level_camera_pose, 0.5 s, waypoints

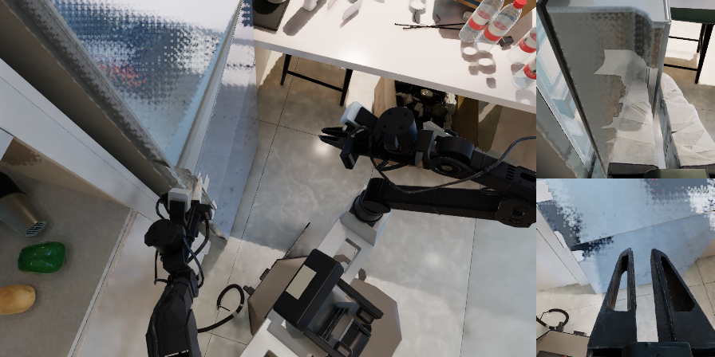R 123 690 321, -78 47 41, 47 1 88, 12. L -170 798 248, 14 22 97, 99 1 -14, 9. Camera 808, 0 95 31, 100 0 0
R531673330422547541547501588012 L458700312514522597599501486009

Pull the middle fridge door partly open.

R516668334431565531542501591000 L475700310503522598600501496000
